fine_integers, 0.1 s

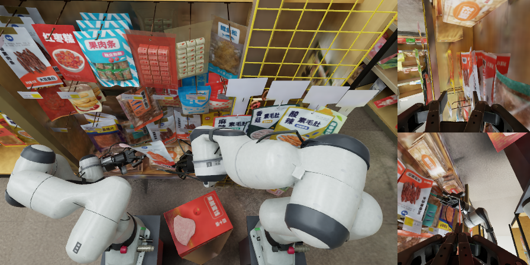R 257 113 712, 21 71 -68, -96 27 -2, 1. L 452 308 460, 38 -92 4, 92 38 3, 50. Camera -152 18 1682, 51 -1 -86, 0 -100 1
25712,11318,71206,-14603,19041,6208,74,45219,30808,46011,9127,13188,-9091,5023

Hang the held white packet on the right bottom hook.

25565,11816,71134,-14973,18803,6627,32,41208,31891,49080,10223,12979,-10363,4968
